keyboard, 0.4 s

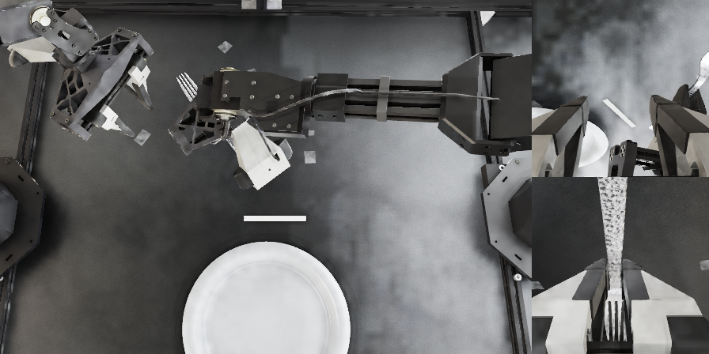R -70 713 313, -15 95 26, -79 4 -62, 8. L -180 641 288, 30 94 -17, 51 -1 86, 42. Camera 796, 1 96 29, 100 -1 0

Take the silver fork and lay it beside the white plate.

R> a23 r10 s40 k1 q16 x8
